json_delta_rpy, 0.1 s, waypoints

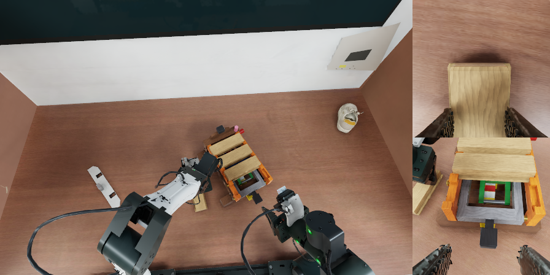R 183 -162 189, 73 36 -58, 44 -90 -1, 50. L 309 71 26, 25 4 -97, 18 -98 0, 38. Camera 57 43 865, 48 -3 -88, -7 -100 -1

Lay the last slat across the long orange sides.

{"right": {"position": {"x": 0.2, "y": 0.0, "z": -0.5}, "rotation": {"roll": -0.3, "pitch": -0.2, "yaw": -0.3}}, "left": {"position": {"x": 0.5, "y": -1.0, "z": 14.8}, "rotation": {"roll": 0.3, "pitch": 0.0, "yaw": 0.1}, "grip": 0.00}}
